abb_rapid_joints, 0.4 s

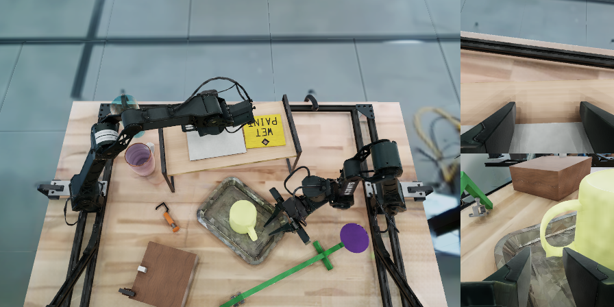R joints 1 116 16 81 -30 -3, -85 -101 60, -49 83 -27, 87 48 -10, 24. L joints 18 125 110 -69 -38 -78, 242 74 160, 61 11 -79, 17 -99 0, 49. Camera -312 4 1072, 43 1 -91, 1 -100 -1
T_ROB_R: MoveAbsJ [1.2,115.9,16.0,80.6,-29.7,-2.8], vmax, fine, tool0;
T_ROB_R: g_MoveTo 24.5;
T_ROB_L: MoveAbsJ [18.0,124.7,109.5,-69.0,-37.8,-78.0], vmax, fine, tool0;
T_ROB_L: g_MoveTo 49.1;

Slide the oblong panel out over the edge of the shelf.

T_ROB_R: g_MoveTo 25.6;
T_ROB_L: MoveAbsJ [15.2,124.3,108.9,-70.9,-38.1,-81.6], vmax, fine, tool0;
T_ROB_L: g_MoveTo 50.1;
